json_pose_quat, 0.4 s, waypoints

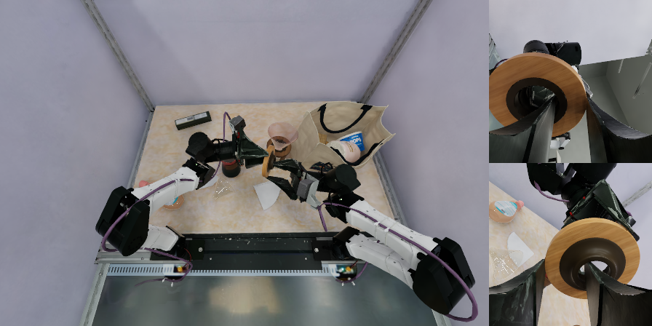R 192 -38 281, 7 99 16, 66 -16 74, 42. L 220 -20 330, 5 -98 17, -6 17 98, 33. Camera -106 20 854, 50 3 -87, 1 -100 -3
{"right": {"position": [0.192, -0.038, 0.281], "rotation": [0.245, -0.254, -0.598, -0.720], "gripper": 0.042}, "left": {"position": [0.220, -0.020, 0.330], "rotation": [0.764, 0.644, -0.001, 0.037], "gripper": 0.033}}

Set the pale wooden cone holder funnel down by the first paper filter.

{"right": {"gripper": 0.055}, "left": {"gripper": 0.000}}
